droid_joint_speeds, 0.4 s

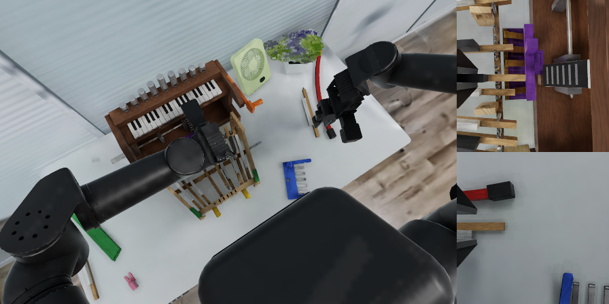R joints -76 -81 109 -97 40 -39 44, 302 -433 65, 0 1 -100, 38 93 0, 28. L joints -78 15 -108 -97 147 1 70, 403 -46 106, 25 -1 -97, -4 -100 0, 9. Camera 163 28 848, 26 -16 -95, -52 -85 0

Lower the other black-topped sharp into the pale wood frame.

[0.00, 0.00, 0.00, 0.00, 0.00, 0.00, 0.00, 0.72, 0.07, -0.04, -0.06, 0.11, -0.06, 0.00, -0.09, 1.00]
